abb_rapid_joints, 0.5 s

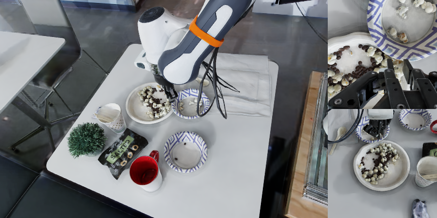R joints 17 27 -5 -119 3 146 -38, 574 114 78, 0 -1 -100, -75 66 -1, 21. Camera 288 506 686, 38 -45 -81, -87 -46 -16
MoveAbsJ [16.5,26.5,-5.0,-119.2,2.6,145.7,-37.6], vmax, fine, tool0;
g_MoveTo 21.2;

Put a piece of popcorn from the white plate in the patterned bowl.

MoveAbsJ [16.9,22.7,-5.3,-132.4,4.2,155.2,-34.1], vmax, fine, tool0;
g_MoveTo 20.9;
